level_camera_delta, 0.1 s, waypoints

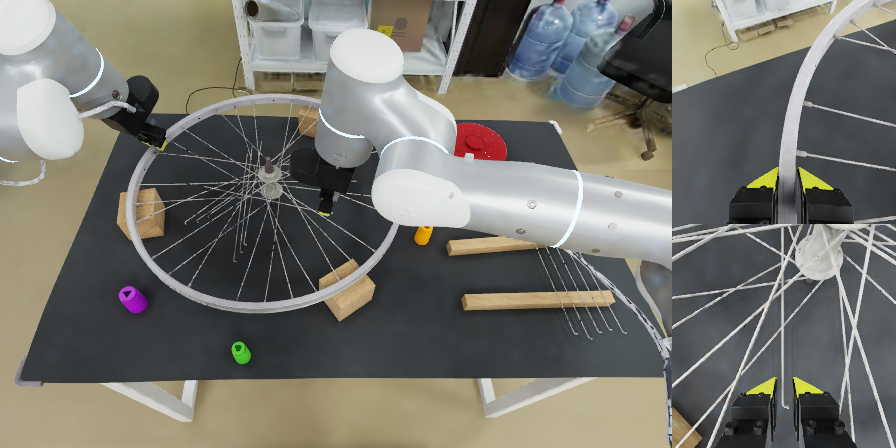R 5 653 483, -14 99 3, 19 0 98, 13. L -380 639 642, 13 94 32, 93 0 -38, 14. Camera 722, 3 83 56, 100 -4 0

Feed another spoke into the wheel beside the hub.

R500500500500500499498 L501500500500500500486
